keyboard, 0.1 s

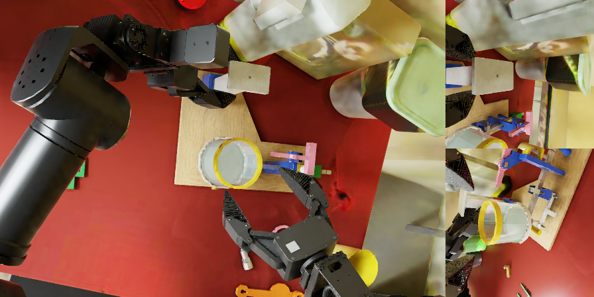R 311 674 -34, -24 70 67, -94 1 -34, 92. L 307 737 121, 86 50 -8, -10 1 -100, 43. Camera 868, 37 93 1, 93 -37 0

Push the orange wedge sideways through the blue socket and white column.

L> a2 r1 x7
